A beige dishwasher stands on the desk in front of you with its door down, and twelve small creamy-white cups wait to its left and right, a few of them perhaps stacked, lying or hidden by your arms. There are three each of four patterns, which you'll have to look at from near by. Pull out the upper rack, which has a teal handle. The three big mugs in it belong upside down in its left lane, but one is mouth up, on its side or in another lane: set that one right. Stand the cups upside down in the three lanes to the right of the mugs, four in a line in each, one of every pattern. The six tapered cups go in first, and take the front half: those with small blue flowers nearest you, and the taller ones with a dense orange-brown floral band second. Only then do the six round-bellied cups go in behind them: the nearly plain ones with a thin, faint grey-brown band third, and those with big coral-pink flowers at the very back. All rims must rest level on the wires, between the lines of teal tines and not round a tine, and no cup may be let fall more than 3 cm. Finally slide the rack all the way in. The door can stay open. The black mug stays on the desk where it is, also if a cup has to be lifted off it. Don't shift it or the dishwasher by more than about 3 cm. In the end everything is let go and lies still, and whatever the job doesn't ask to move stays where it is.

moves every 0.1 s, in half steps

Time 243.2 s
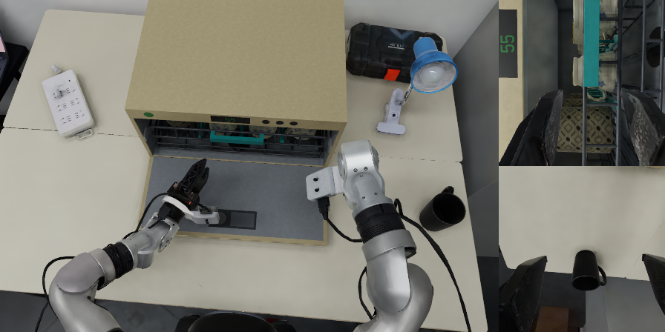C567 R556688310525597502492500600074e551640265 L483709341554505584498600495044e429678270

hold
hold
hold
hold
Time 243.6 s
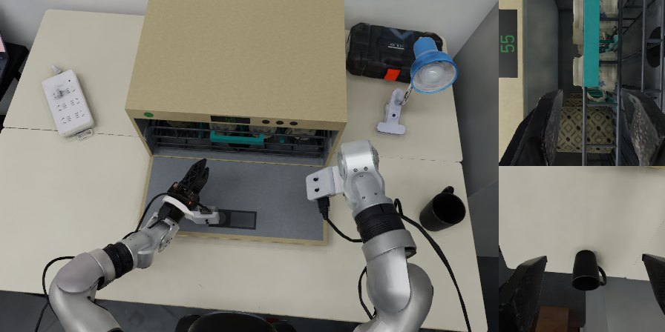C567 R556688310525597502492500600074e551640265 L483709341554505584498600495044e429678270

hold
hold
hold
hold
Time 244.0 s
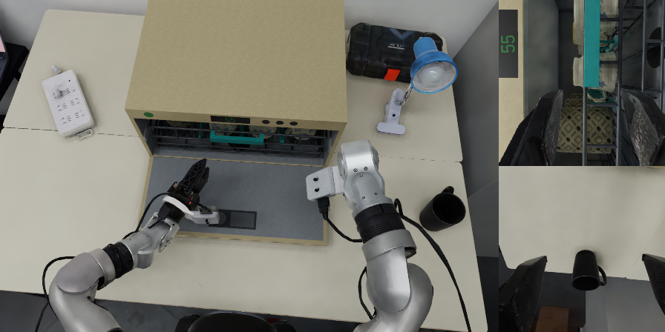C567 R556688310525597502492500600074e551640265 L483708341554505584498600495044e429678270

hold
hold
hold
hold
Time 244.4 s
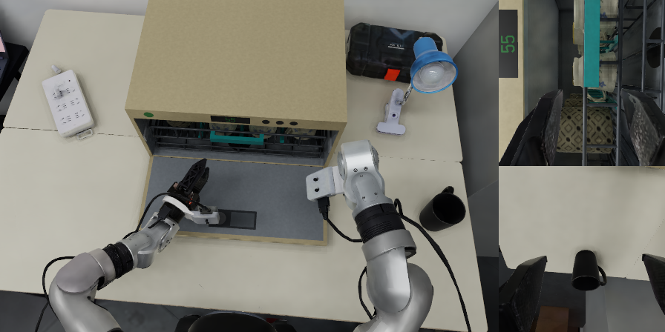C567 R556688310525597502492500600074e551640265 L483708341554505584498600495044e429678270

done
